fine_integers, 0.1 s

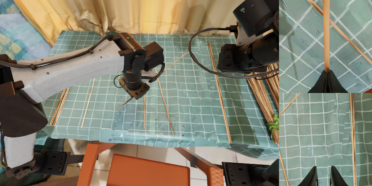R 312 -237 220, 45 -2 -90, -4 -100 1, 17. L 271 46 72, -1 0 -100, -70 -71 0, 3. Camera 52 1 542, 43 5 -90, 6 -100 -3
31237,-23695,21988,30410,-526,7148,1741,27109,4602,7168,-29050,11898,101,289

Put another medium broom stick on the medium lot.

32093,-19705,17792,30886,436,5440,1776,26242,9434,9023,-29866,9651,139,0
